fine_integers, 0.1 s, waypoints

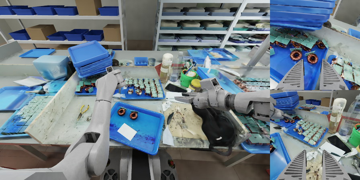R 351 -235 134, 69 42 -58, 52 -85 0, 53. L 564 199 64, 73 24 -64, 44 -88 18, 59. Base. Camera -108 27 580, 75 1 -66, 1 -100 0
35074,-23451,13379,-24991,-7004,-12824,5254,56423,19919,6448,-27091,-7494,-13241,5870,0,0,0

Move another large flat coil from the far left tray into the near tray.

35099,-23465,13352,-24910,-7037,-12806,5411,57296,20392,5730,-27167,-7295,-13237,6014,-11,16,0
